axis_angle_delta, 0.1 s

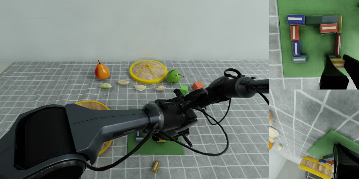R 382 -130 19, 10 60 -79, -89 -30 -34, 0. L 269 -73 30, 25 2 -97, -4 -100 -3, 31. Camera 4 27 507, 73 -1 -68, -1 -100 0

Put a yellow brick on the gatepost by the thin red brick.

left position: 0.1 0.1 -0.1; rotation: -0.32 -0.38 0.87 0.7; gripper: 2.5
